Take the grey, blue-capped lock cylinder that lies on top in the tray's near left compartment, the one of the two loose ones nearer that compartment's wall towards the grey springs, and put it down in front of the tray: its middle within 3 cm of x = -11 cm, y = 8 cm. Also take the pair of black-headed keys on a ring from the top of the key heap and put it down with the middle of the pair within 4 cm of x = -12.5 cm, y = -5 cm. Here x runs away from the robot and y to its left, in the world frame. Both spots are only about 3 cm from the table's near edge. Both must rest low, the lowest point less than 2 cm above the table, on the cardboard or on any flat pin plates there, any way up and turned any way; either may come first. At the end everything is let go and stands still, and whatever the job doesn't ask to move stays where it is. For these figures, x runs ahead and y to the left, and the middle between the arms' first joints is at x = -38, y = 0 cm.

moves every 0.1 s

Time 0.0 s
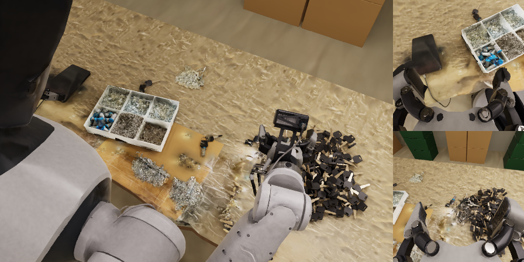C556 R558687379522526594597503476121e493713278 L393713437557557559572500431120e342701327

R505508511495501501460 L507502499496499502460
R511517523490502502460 L514504497491498505460
R512517530489501503460 L521501497491499505460
R506508520494500502460 L514498499496501503460
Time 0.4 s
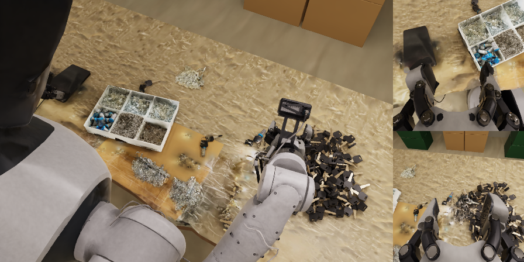C556 R562694386524538590596503473078e500712283 L397715436552566554574496433078e343703333

R506510518493500501462 L514500498494500503460e487497523
R510519522488501502477 L517504497489498505463e483495534
R510518523488501502492 L520503497490500505478
R509518523488501502500 L521503497490499504491
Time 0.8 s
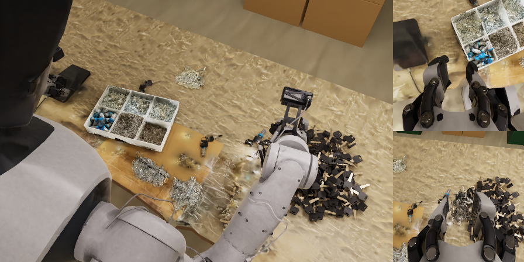C556 R566701394524553582596502471041e508709292 L404717435546577545576492436028e339702346

R509523523486501502500 L522506497487497504500e495494543
R506517518489500501500e524487512 L518503498491499503500e487489538
R506517516488500501500e526484512 L517505498490499504500
R509525517483500501500 L522509496485497504500
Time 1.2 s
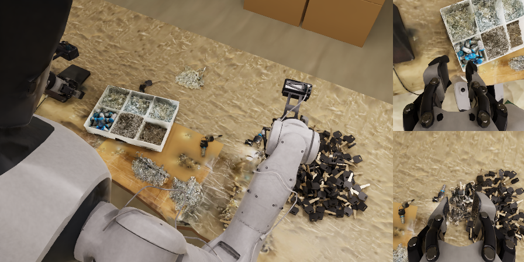C556 R568709400523565572595499470041e516705297 L410719433542584534579485441027e336699360

R505516513489500501500 L515505499491499503500e483474542
R504514511490499501500 L512506500491498503500e492478536
R506523511484499502500e520479521 L518510497486496503500
R505527513481498502500e522474526 L521512498484495503500
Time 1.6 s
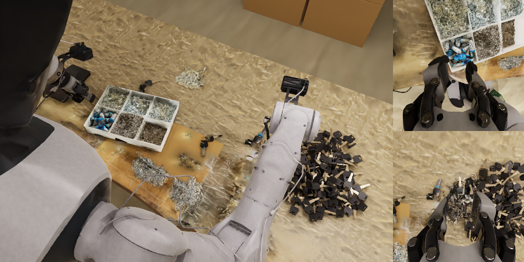C556 R570719405521580557596496471041e522699306 L418722431538591519582477448027e333690377

R507523511482498501500 L521511498485495502500e511481537
R504513507489499500500 L512507500491497502500e504484524
R501511506491498501500 L509508502492497502500
R501514505489498502500e509481518 L511510499490496501500
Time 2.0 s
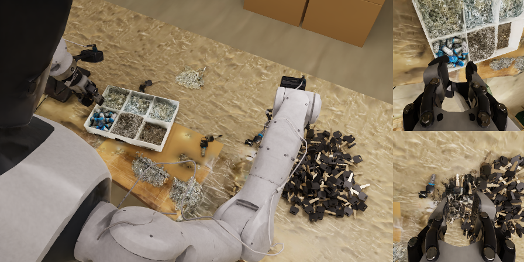C556 R572726408519589541596491475041e526692315 L424726431535594506586471457027e337685387

R501514505489498502500e509479518 L512510498490496500500
R503505502493499500500 L507505499494498500500e502491511
R502504502494499500500 L505505500495498500500e499489511
R500506503494499500500 L502506502496498501500
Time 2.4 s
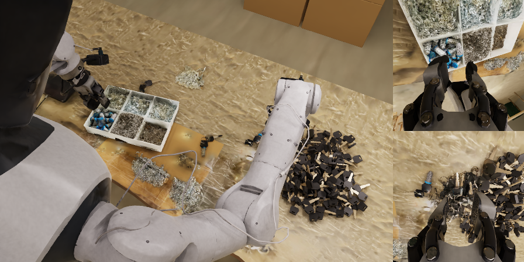C556 R573731409517594529597490478041e528685322 L428729430535594496587466465027e340683391

R499506503495499501500 L503507500495498500500
R500505502495499501500e506487507 L504505499495498500500
R500504502495499500500e506486507 L504505499496498500500e499490509
R503503500495499499500 L504505500496498500500e497487510
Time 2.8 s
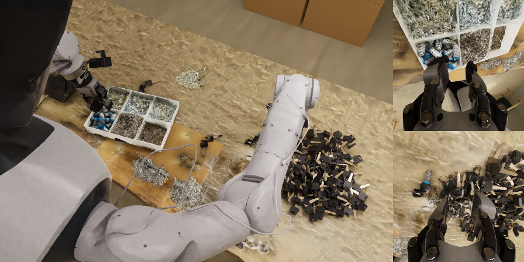C556 R572734409515596522597489480041e529681325 L429731429536593490588463470027e341682393

R502504501496499500500 L500506502497498501500
R500503502 L502503501
R500500502 L502501500
R500499502 Le498493505
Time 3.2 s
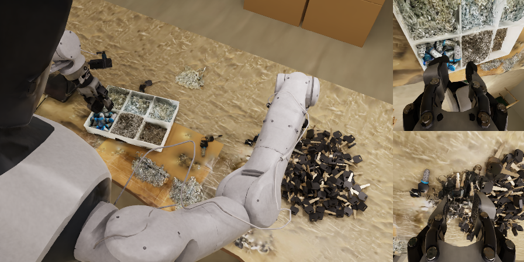C556 R573735409515597519597489480041e529679327 L430733429536593489588463471027e341681394

Le498493504
L498500502
hold
hold
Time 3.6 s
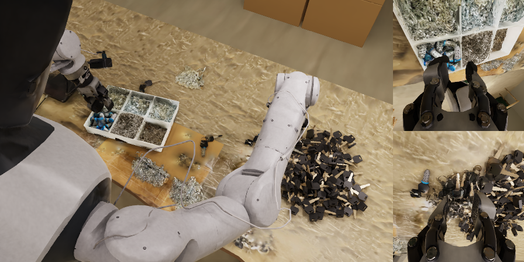C556 R573735409515597520597489480041e529679328 L430732430536593489588463471027e340679395

hold
hold
hold
hold
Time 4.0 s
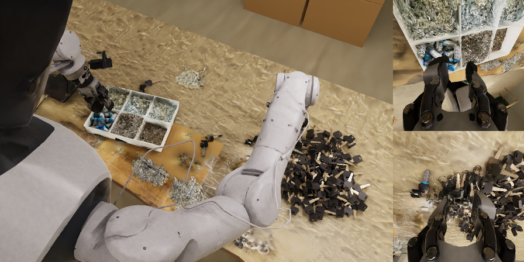C556 R573735410515597520597489481041e529679328 L430733429536593489588463472027e341679395

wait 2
R500508500 L503509500
R500516501 L506518500499501500500
R499519499 L507521497
R499519498 L506519496e504499503
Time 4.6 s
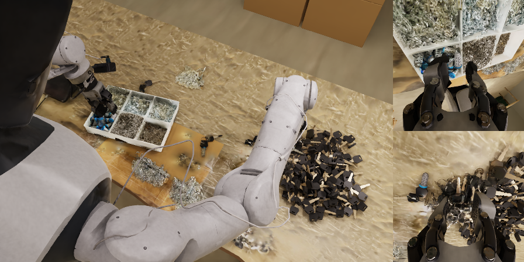C556 R573740410515597520597489481041e528679328 L432738429536593488588462471027e343681395

R499515498 L505514496500501500495e501496504
R499512498 L502510499501501501495
R499509498 L503506500500500500492
R499507498e503497499 L503505499500500500494
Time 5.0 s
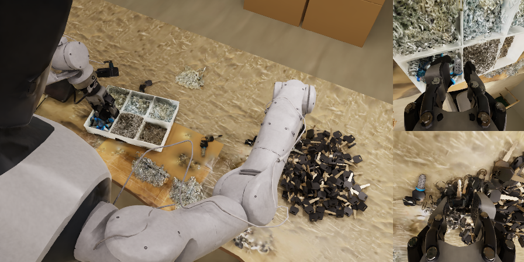C556 R573743410515597520597489481041e527680328 L433742429535593488588463471022e343680396

R499506499e504496499 L502504499
R503503498 L501503498e499495504
R502501498499500500460 L501502499500500500482e499495504
R501500499499500500460 L499501501500500500482
